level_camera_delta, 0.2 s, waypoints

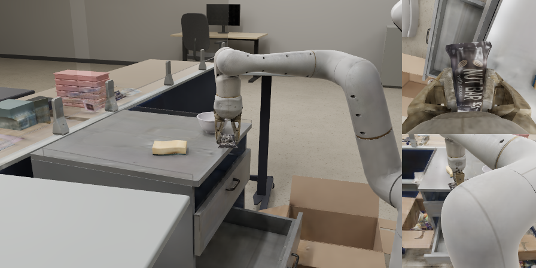R 87 473 1316, 1 100 0, -100 1 4, 48. Camera 520, 0 32 95, 100 1 0

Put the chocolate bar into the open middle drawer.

R532497487499499501458
